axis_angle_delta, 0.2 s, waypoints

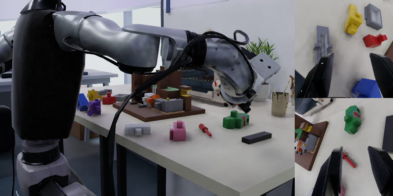R 306 -301 107, 72 56 -41, 24 -75 -62, 32. L 150 307 72, 77 25 -59, 58 -66 47, 46. Camera -232 -733 236, 55 81 -19, 83 -56 0

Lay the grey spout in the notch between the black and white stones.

right position: 0.0 0.0 0.0; rotation: 0.32 -0.17 0.93 0.1; gripper: 3.3
left position: -0.8 1.1 -1.1; rotation: 0.62 0.74 0.28 12.1
